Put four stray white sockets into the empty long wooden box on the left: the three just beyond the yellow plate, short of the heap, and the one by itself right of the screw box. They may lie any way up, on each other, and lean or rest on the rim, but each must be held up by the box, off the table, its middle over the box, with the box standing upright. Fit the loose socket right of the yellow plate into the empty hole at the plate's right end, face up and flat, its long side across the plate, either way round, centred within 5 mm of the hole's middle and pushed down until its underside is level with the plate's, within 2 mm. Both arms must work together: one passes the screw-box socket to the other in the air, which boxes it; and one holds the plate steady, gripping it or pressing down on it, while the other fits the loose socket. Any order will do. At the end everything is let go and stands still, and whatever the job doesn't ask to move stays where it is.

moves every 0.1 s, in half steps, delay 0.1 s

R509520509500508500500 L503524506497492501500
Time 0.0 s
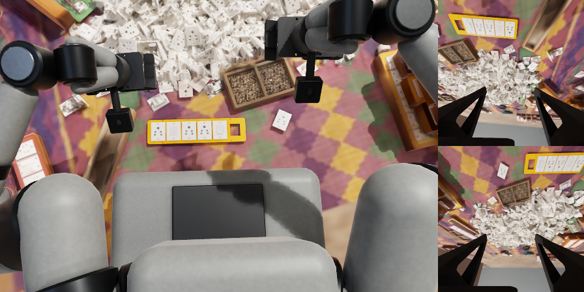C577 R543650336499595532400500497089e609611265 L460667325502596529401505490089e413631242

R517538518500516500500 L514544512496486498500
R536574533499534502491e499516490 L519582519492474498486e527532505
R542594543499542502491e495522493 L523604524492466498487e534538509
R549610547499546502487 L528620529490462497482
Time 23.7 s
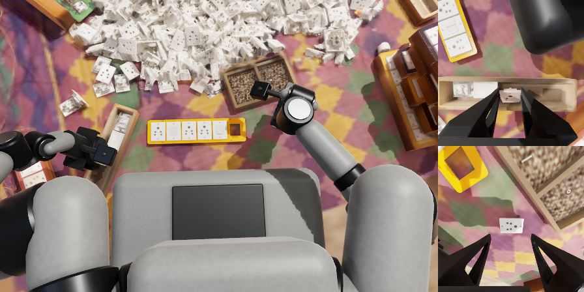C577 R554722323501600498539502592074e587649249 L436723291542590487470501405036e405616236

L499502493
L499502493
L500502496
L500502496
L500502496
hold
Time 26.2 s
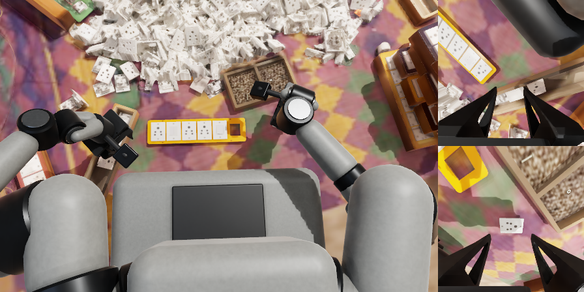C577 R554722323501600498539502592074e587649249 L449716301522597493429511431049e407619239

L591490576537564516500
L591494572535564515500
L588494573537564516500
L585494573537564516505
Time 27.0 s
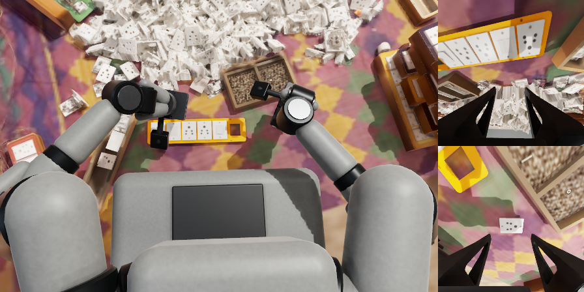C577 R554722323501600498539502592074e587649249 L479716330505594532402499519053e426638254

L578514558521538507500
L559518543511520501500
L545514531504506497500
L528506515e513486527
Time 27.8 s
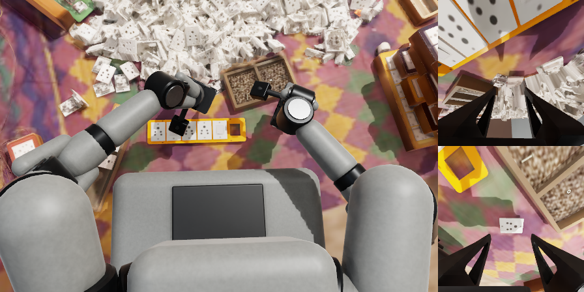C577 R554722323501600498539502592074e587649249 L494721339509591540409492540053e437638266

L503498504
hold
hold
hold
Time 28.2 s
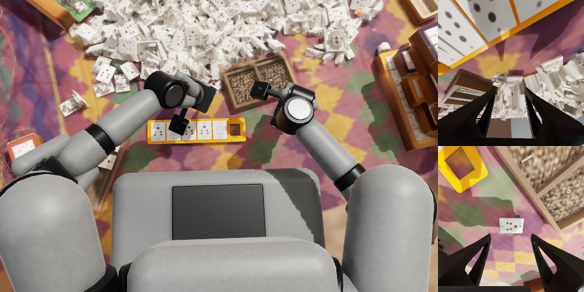C577 R554722323501600498539502592074e587649249 L494721340509591541409492540053e437638266

hold
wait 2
R500514500 L496514512
R502530501 L492530523
R502540501500502500500 L495540527
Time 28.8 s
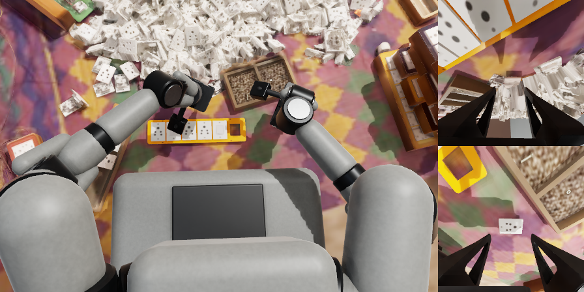C577 R554723324501600498539501592074e586649249 L492724341508591541408491539053e437638267

R498542495 L512532529e532482538
R496532495 L516522525e526476539
R496524498 L514514521
R500516500 L513508514
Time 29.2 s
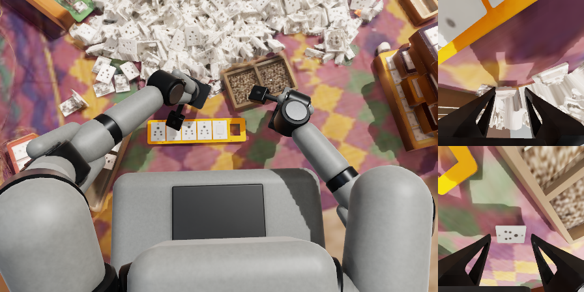C577 R554730323501600498540501592074e583652248 L490731346508591541408490539053e442636272

R500510500 L513506505
R501506498500500500460 L509502500501500498460e504484514
R500504500500500500460 L507502499501500498460e502484513
R500502500500500500460 L503498499500500500460
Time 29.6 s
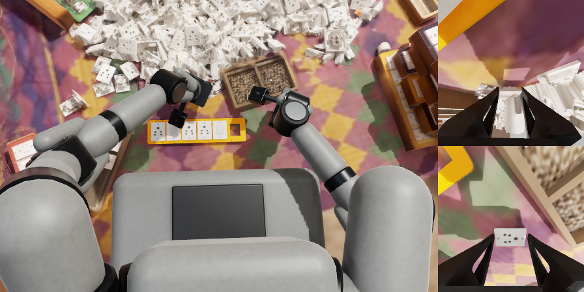C577 R554731324501600498540501592057e582652248 L492732347509591541408492539039e445635275

R501502498500500500460 L498498504500500500464
R501504498500500500460 L499498502500500500464
R501502498500500500460 L500500500500500500464
hold
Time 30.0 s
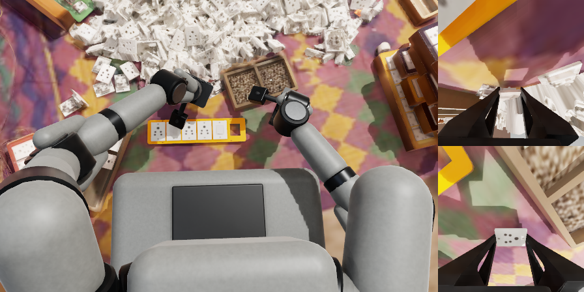C577 R554731324501600499540501592053e582653248 L492732347509591541408492539037e444634275

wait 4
L496492482
L492484464
L489458462
L474444468e443448496
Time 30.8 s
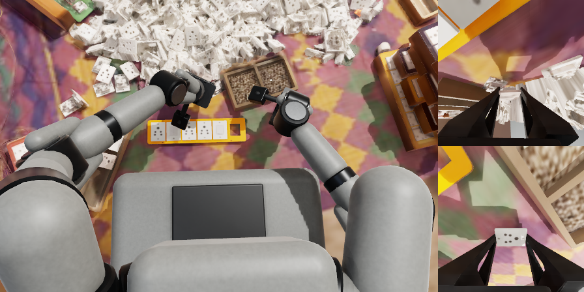C577 R554731324501600499540501592053e582653248 L494727345511590542408493539037e440632274

L460438456489484499490e432444486
L443432453485468494490
R498480499 L416454432476450489490
R498458499 L396480410468438487490
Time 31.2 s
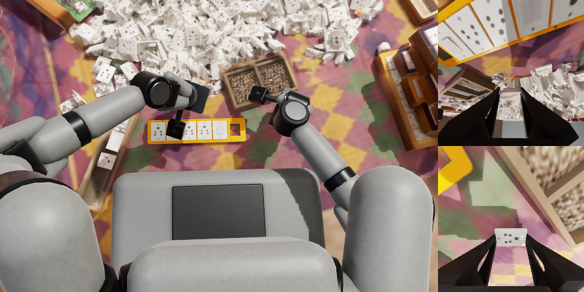C577 R554731324501600499540501592053e583652248 L487714333510594534402502522037e426623267

R492432502502496501490 L390494402466432486490
R486424504502494501490 L396502394465434485490
R464440503504484497490 L400500398465434485490
R444460499504474497490 L399496402465434485490
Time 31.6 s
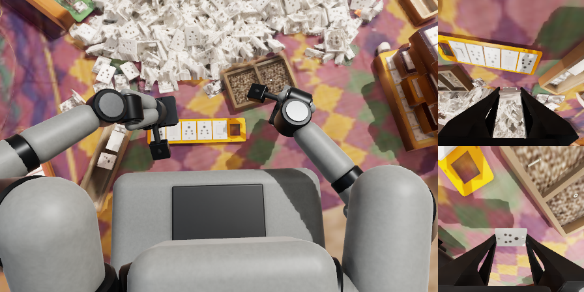C577 R552722322500600498537502593053e586649249 L471712316510598518403514479037e413614256

R406478485502464501490e499482536 L399494402465434485490
R389482483504458502490e488484543 L400494403466434484490
R396482494504458500490 L406492404467432482490
R411486500505462498490 L407492402467434482490
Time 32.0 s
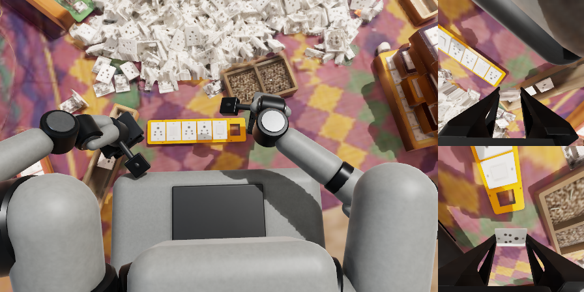C577 R534720316500600496513504599053e586646254 L453711298519598500426514434037e406601246

R435498503505474498490 L414500408469438486490
R448510499504480500490 L417510410469442486490
R476522503503490499490 L434528428476458489490
R490526506e489502508 L452540449484472491490
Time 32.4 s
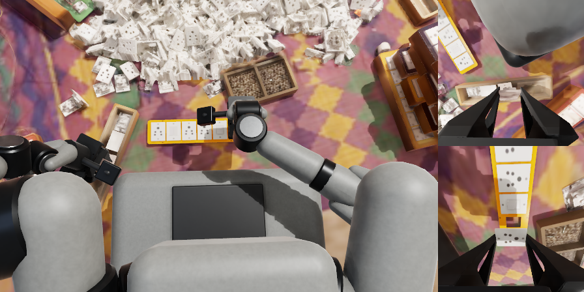C577 R522721314501600497496503600053e581647258 L437711282531595491461504408037e403592240

R496514507e495498509 L478548474492486493490
R499502506 L499552493498494495490
R494490511 L508544507
R495490509 L505538503
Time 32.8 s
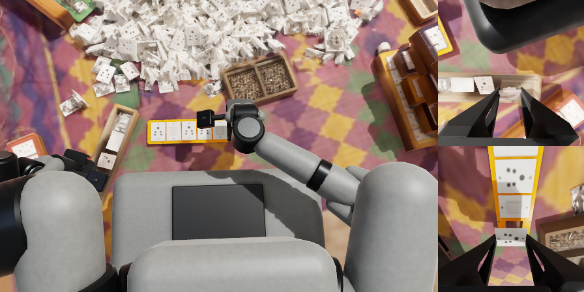C577 R522725314502600498496502600053e580648258 L431721276534593489471499404037e404598240

R495492509 L500522500
R496492507 L504508502
R496494507 L505500503
R496496503
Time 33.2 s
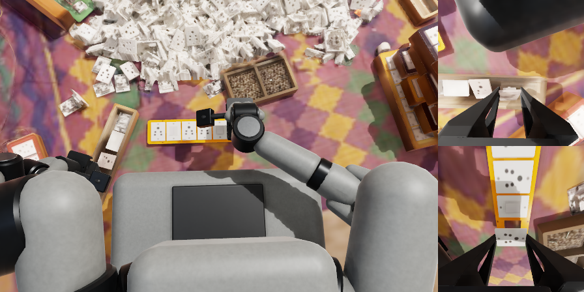C577 R522725315502600498496502600053e580648259 L431724276535593488471499404037e404601241

R497498501
R499498502
hold
hold
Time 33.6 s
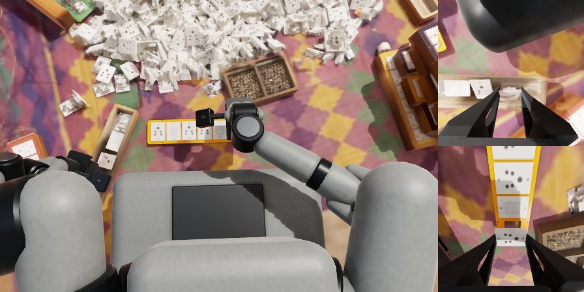C577 R522724315502600498495502600053e580648259 L431724276535593489470499404037e404601241

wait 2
L500500500500500500515
L500500500500500500515
L500500500498500499514
hold
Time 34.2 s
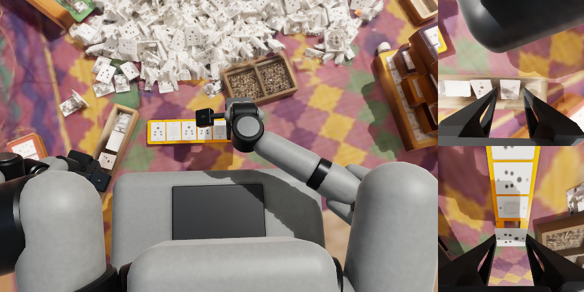C577 R522724315502600498495502600053e580648259 L431724276535593489470500405048e404601241

hold
hold
hold
L501480498
L501458498499502502500
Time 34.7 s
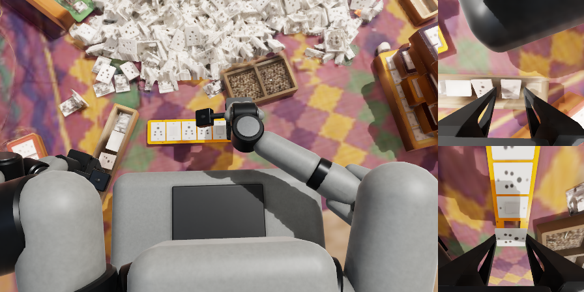C577 R521724315502600498495502600053e580648259 L431723277536593489470500405050e404601241

L520452518503508506495
L523456537507512513495
L557476567511524517483
L581492582511532522487
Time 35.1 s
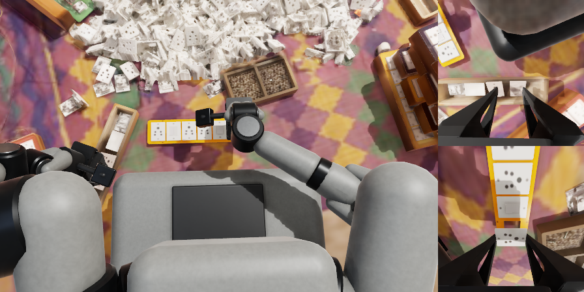C577 R521724315502600499495502600053e580648259 L435716281530595489464501407042e404597241

L606502598515534522480
L632502610518536517488
L632508592512536516483
L601512591514532521491
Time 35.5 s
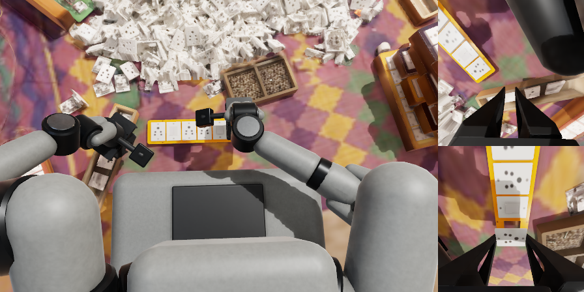C577 R521724315502600499495502600053e580648259 L453717300511599493442501418015e408607248

L572524578514524517488e547582539
L557538554509518512494e548576528
L530552521502508505500
L513556500
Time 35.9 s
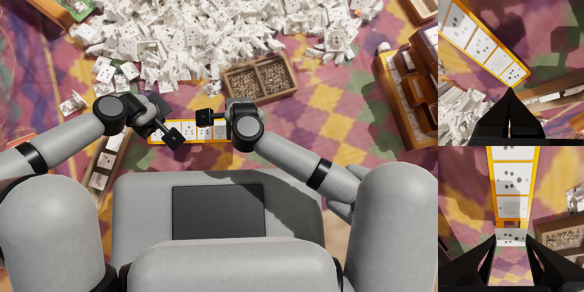C577 R521724315502600499495502600053e580648259 L467722315500600501430501428000e416622256

R497506501 L505540496
R497512501e494500506 L501520503
R496516500e493502505 L506508506
R500520500 L503508506
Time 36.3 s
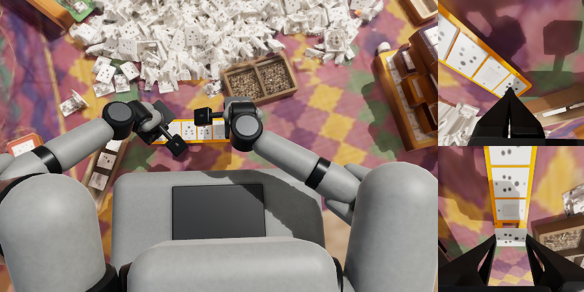C577 R520724316501600499495501600053e579648259 L467729313499600498430498429000e419627257

R499516497 L500508500
R500510496 L502506496
R503508495 L502506496
R503508495 L502506496
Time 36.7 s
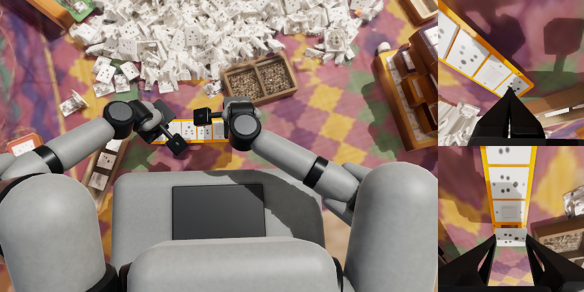C577 R520726316501600500495500600053e578648260 L467730313499600499430498429000e420627257

R503508495 L502504496
R502508496 L502504496
R502506496 L502504496
L502504496
L502504496
L502504496
R502502496500502500490 L502504496
R502504496 L502504496
R503504495 L502504496
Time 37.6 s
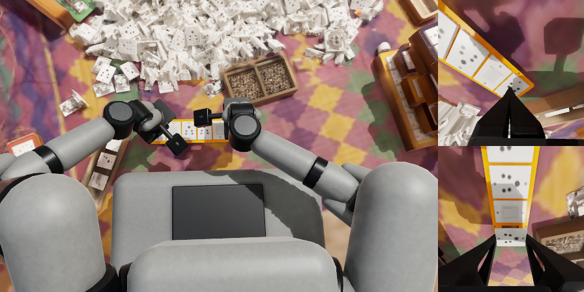C577 R520727316501600499495501600053e578648260 L467730313499600499430499429000e420627257

R502502496 L502504496
R503502499 L502504496
R502502501 L502504496
R501504498 L502504496
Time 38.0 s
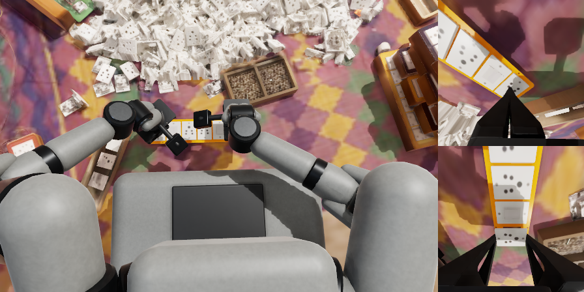C577 R520727315501600499495501600053e578648259 L467730313499600499430499429000e420627257

R501506498 L502504496
R503506499 L502504496
R503504499 L502504496
R502508501 L502504496
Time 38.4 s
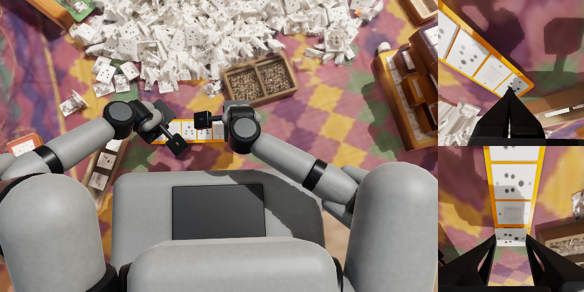C577 R520728315501600499495501600053e578649259 L467730313499600499430499429000e420627257

R502512501 L502504496
R503516499 L502504496
R506522494 L502504496
R500500500 L502504496
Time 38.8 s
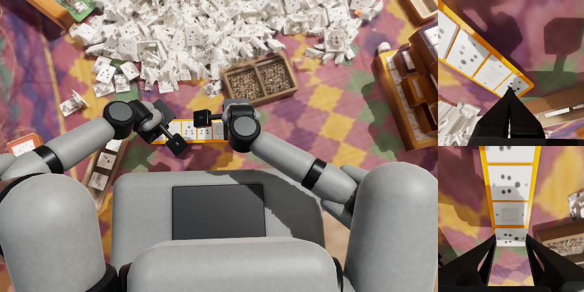C577 R520728316501600500495500600053e578649259 L467730313499600499429499429000e420627257

R500500500500500500490 L502504496
R496498507 L502504496
L502504496
R503498499 L502504496
R503498499 L502504496
R503498499 L502504496
R503498499 L503504495
R503498499 L503504495
R501496498 L502504496
R501496498 L502504496
L502504496
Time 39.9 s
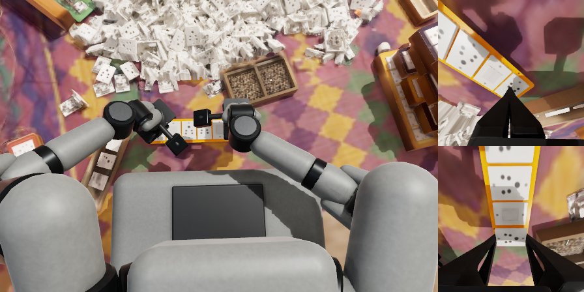C577 R520728316501600500495500600053e578649259 L467730313499600499429499429000e420627257

L502504496
L502504496
L502504496
L502504496
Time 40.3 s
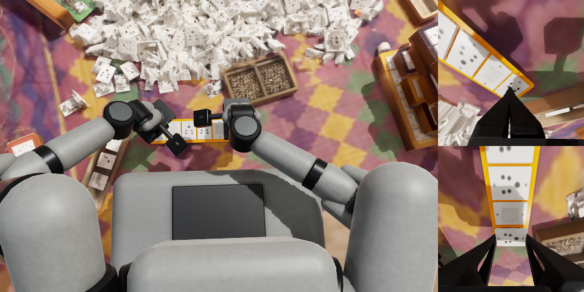C577 R520728316500600500495500600053e578649259 L467730314499600499429499429000e420627257

L503504495
L503504495
R501500498 L502504496
R504502497 L502504496
R504502497 L502504496
R504502497 L502504496
L502504496
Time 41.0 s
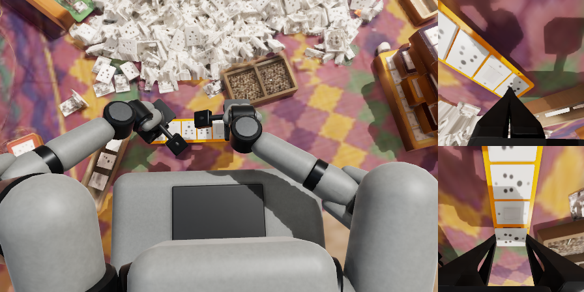C577 R520728315500600500495500600053e578649258 L467730314499600499429499429000e420627257

R502498501 L503504495
R502500501 L502504496
R501504503 L502504496
R501506503 L502504496
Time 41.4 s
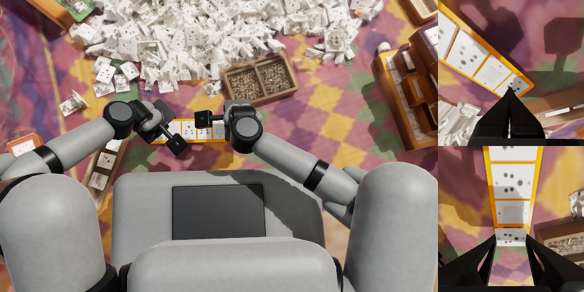C577 R520728315500600500495500600053e579649258 L467730314499600499429499429000e420627257

R501506503 L502504496
R504506500 L502504496
R504506500 L502504496
R504506500 L502504496
R504506500 L502504496
R503504499 L500504496
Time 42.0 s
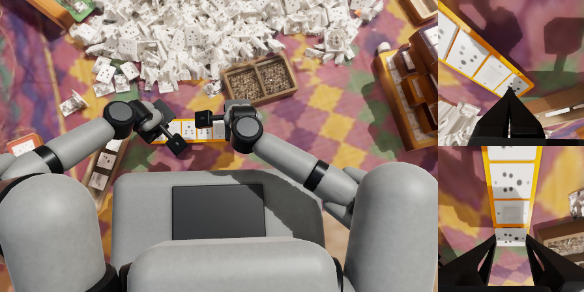C577 R520728315500600500495500600053e579649258 L467730314499600499429499429000e420627257

L503504495
L502504496
L502504496
R500504500 L502504496
R499506502 L500504496
R500512500 L500504496
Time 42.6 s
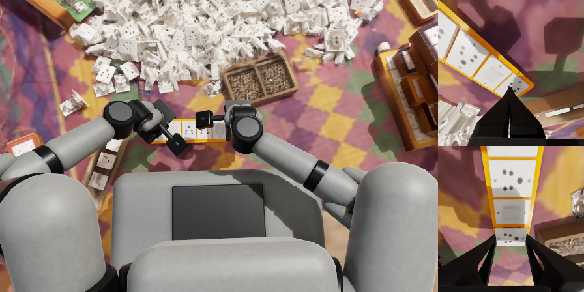C577 R521729315500600500495500600053e578649258 L467730314499600499429499429000e420627257

R500514500 L502504496
R500508500 L500504496
L500504496
L500504496
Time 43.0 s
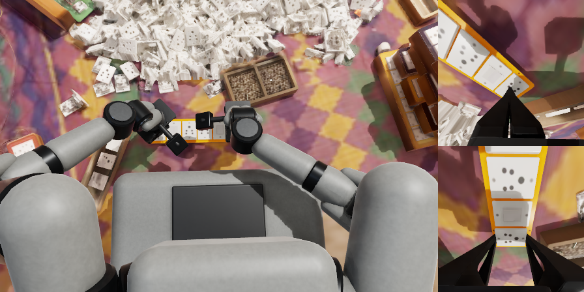C577 R521731315501600500495500600053e578649258 L467730314499600500429499429000e420627257

L500504496
L500504496
L500504496
L500504496
L500504496
R501500503500502500514 L500504496
R499500502500502500511 L500504496
R500500500500502500510 L500504496
L500504496
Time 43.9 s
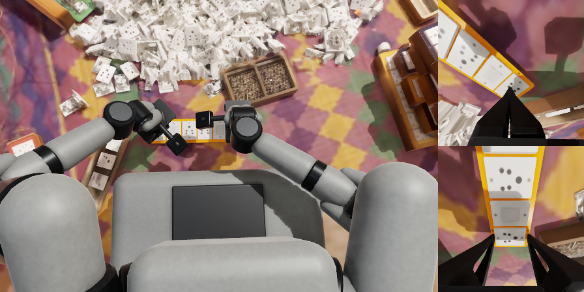C577 R521731316501600500496500600061e577650258 L467730314499600500429499429000e420627257

L500504496
L500504496
L500504496
R498492499 L500504496
R497484501 L500504496
R497482505502500501473 L500504496
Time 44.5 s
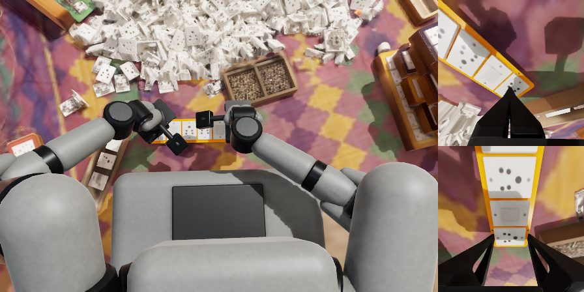C577 R521730316500600500496500600061e577650258 L467730314499600500429499429000e420627257

R495484504502498501473 L500504496
R501494503500498500484 L500504496
R503500504 L500504496
R502502505 L500504496
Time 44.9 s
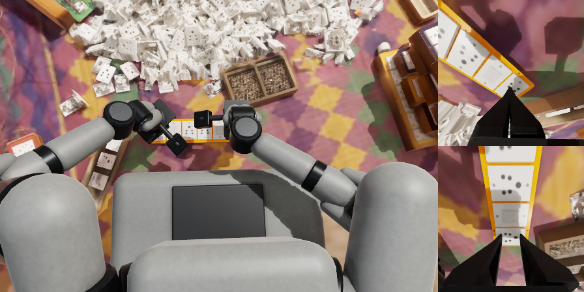C577 R520729316499600500496500600033e578649258 L467730314499600500429499429000e420627257

R500504504 L500504496
R503508499 L500504496
R504508497 L500504496
R505506496 L500504496
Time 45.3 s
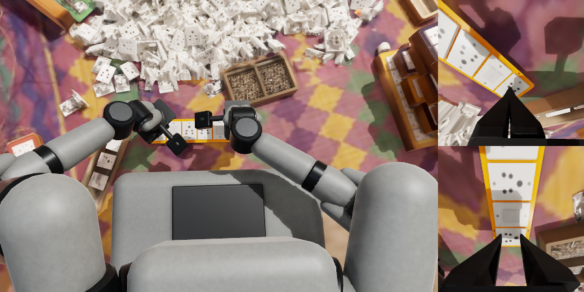C577 R520730315500600500496500600034e578649258 L467730314499600500429499429000e420627257

R502506496 L500504496
R501504498 L500504496
R501504498 L500504496
R501504498 L500504496
R501504498 L500504496
R501504498 L500504496
R501504498 L500504496
R501492498 L499492497
R500478500 L499478502
R501450503501500498513 L501452503500500500523
R500430504503500499513 L497432501499500502523
R500424513504500500524 L487430502501500503540
R506432515503500499518 L487436502501500503535
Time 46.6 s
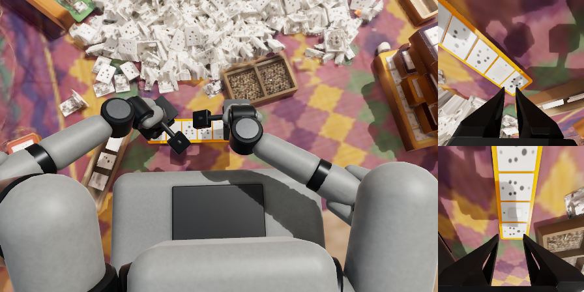C577 R519722314499600499496501600048e580647259 L470721314501600500429501430025e417623256

R505450507501500498519 L488454496498498504539
R502460508503500499510 L493466496498498504524
R503476506503498499506 L495482497499498502511
R502486505e507486513 L496492495
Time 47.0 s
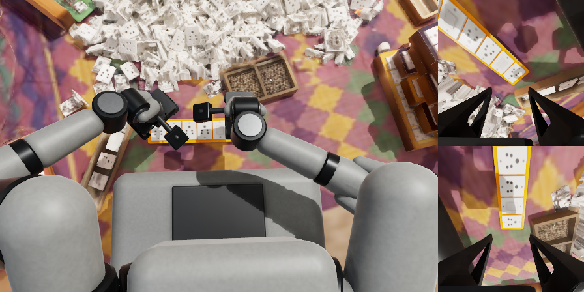C577 R520713315499600500497500600069e583643262 L469713314500600501429501430069e414618256

R503494504e505488512 L495498497
R502494505 L496496495
R502496508 L497496496
R503496504 L497498496
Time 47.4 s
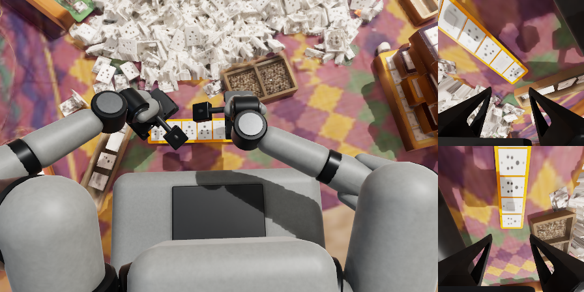C577 R520712315499600500495500600070e584642263 L468712314500600500429501430069e414617256

R503498504
hold
hold
hold
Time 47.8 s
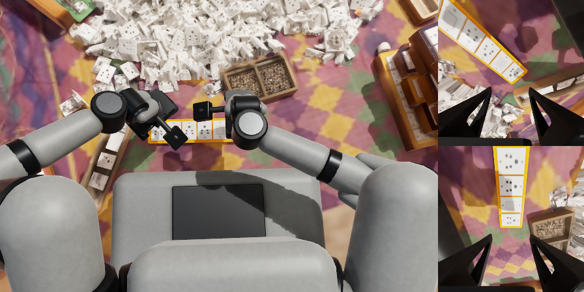C577 R520712315500600500496500600070e584642263 L468712314500600500429500429069e414617256

hold
hold
hold
hold
